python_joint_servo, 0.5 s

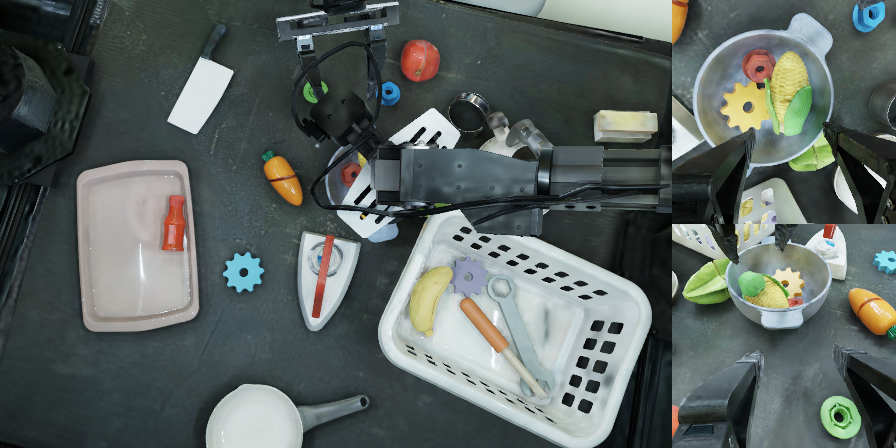R joints 38 39 1 -61 85 131, -106 -29 57, 84 35 -41, 40 -92 4, 53. L joints 6 16 10 -16 62 41, -8 49 79, -24 -7 -97, -85 49 18, 53. Camera 171 14 753, -16 -3 -99, -23 97 1
right.servo_j([0.655, 0.675, 0.019, -1.072, 1.490, 2.288])
right.gripper.move(0.053)
left.servo_j([0.097, 0.283, 0.167, -0.283, 1.076, 0.712])
left.gripper.move(0.053)

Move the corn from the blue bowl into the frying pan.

right.servo_j([0.658, 0.699, -0.024, -1.120, 1.523, 2.310])
right.gripper.move(0.052)
left.servo_j([0.105, 0.332, 0.078, -0.293, 1.153, 0.761])
